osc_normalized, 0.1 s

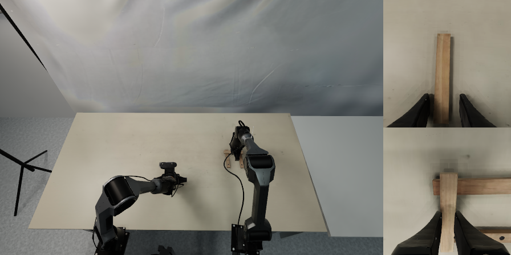R 427 -281 20, 4 2 -100, -100 3 -4, 17. L 281 65 13, 49 2 -87, 1 -100 -1, 36. Camera -99 -50 1043, 56 1 -83, 0 -100 -1

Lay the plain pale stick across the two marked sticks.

[0.000, -0.001, 0.006, 0.000, 0.000, 0.000, 0.96, 0.000, 0.000, 0.000, 0.000, 0.000, 0.000, 0.29]
